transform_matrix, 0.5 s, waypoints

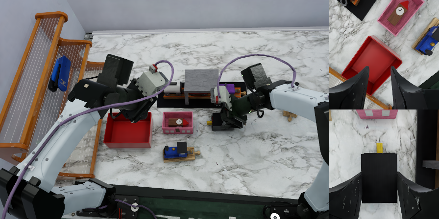R 302 -68 40, -1 74 -67, 100 4 3, 52. L 257 188 177, 41 -36 -84, -76 -64 -10, 34. Camera -128 5 865, 49 14 -86, 8 -99 -12
right matrix: -0.047 0.999 -0.010 0.302 0.668 0.039 0.743 -0.068 0.743 0.028 -0.669 0.040; gripper: 0.052
left matrix: 0.501 -0.761 0.412 0.257 -0.677 -0.641 -0.361 0.188 0.539 -0.098 -0.837 0.177; gripper: 0.034

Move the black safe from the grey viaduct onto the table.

right matrix: -0.042 0.999 -0.002 0.304 0.664 0.029 0.747 -0.070 0.746 0.030 -0.665 0.035; gripper: 0.011
left matrix: 0.495 -0.759 0.423 0.259 -0.674 -0.643 -0.363 0.188 0.547 -0.105 -0.830 0.179; gripper: 0.033
